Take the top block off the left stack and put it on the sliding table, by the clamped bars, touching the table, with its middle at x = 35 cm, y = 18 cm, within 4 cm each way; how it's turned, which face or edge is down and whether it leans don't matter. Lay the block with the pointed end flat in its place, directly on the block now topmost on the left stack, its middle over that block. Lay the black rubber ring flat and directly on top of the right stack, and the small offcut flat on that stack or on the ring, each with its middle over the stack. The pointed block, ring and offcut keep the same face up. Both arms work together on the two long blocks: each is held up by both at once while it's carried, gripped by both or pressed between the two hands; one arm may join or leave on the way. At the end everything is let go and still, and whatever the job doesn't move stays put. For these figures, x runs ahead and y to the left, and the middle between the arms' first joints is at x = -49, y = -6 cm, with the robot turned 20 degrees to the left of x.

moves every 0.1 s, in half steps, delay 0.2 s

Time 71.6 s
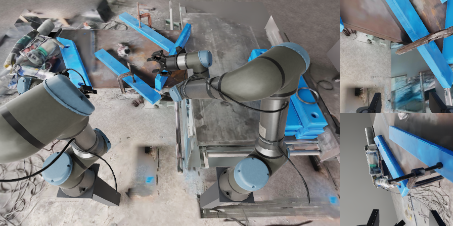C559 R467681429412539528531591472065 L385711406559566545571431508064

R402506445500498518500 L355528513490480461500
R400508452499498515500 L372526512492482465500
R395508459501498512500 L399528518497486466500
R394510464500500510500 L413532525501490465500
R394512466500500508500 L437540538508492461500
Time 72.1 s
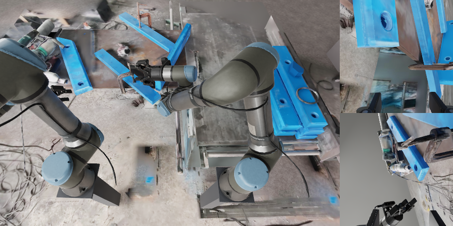C559 R445682418408527527520594473065 L356717409571550550546414521064

R393514468499500506500 L447544548512494461500
R396514471499500506500 L468554562519494457500
R398512473499500506500 L483560571525496456500
R415510475 L499558570526498460500
R430510478499498504500 L503550563525500464500
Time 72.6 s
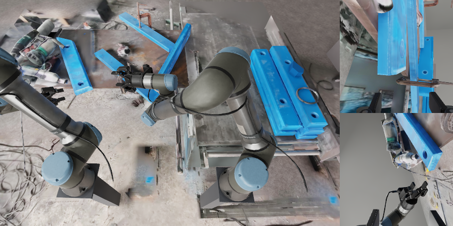C559 R422685410406522527514595472065 L347728422580518558515402510064

R454508487 L507532541517500476500
R468506493 L504524530513500483500
R485502499 L504508511505500493500
R494502499 L501504506
hold
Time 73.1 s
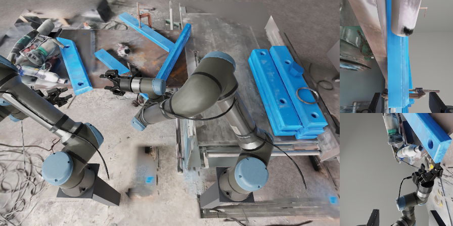C559 R413686408406521526513595472065 L347734430581499559499400499064

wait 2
L505498503500502500500
L510498508
L524498517500506502500
L536500525500508502500
L546500531500510502500
L546500533500508500500
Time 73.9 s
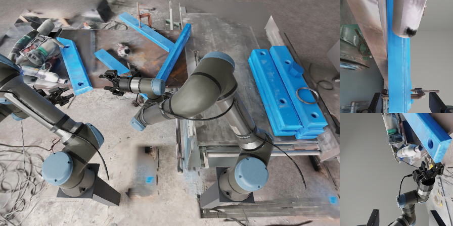C559 R413686408406521526513595472065 L351734432583500556500400499064

L546500531
L543500528
L531500520
L521500514
L510500506500500500460
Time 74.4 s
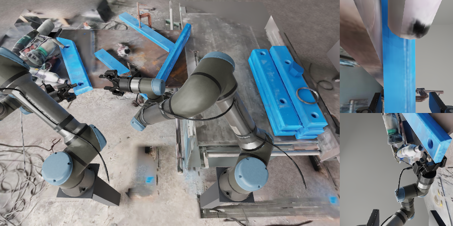C559 R413686408406521526513595472065 L361734439585499553500400499064

L507500503500500500460
L502500500500500500460
L500498500500500500460
L500498500500500500465
L500498500500500500465
